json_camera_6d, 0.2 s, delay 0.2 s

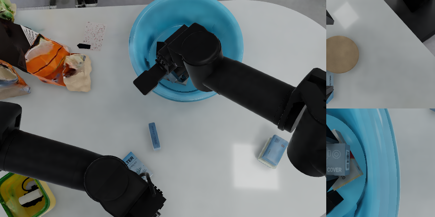R 35 -113 870, 1 11 99, -67 -74 9, 46. L -68 234 756, -12 20 97, -77 -64 4, 88. Camera 848, 0 -30 -95
{"right": {"position": [0.035, -0.113, 0.870], "rotation": [-0.742, 0.666, -0.068, -0.670, -0.737, 0.093], "gripper": 0.046}, "left": {"position": [-0.068, 0.234, 0.756], "rotation": [-0.633, 0.738, -0.233, -0.765, -0.643, 0.041], "gripper": 0.088}}

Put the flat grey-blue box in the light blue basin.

{"right": {"position": [0.035, -0.113, 0.870], "rotation": [-0.742, 0.666, -0.068, -0.670, -0.737, 0.093], "gripper": 0.059}, "left": {"position": [-0.069, 0.236, 0.770], "rotation": [-0.633, 0.738, -0.233, -0.765, -0.643, 0.040], "gripper": 0.088}}
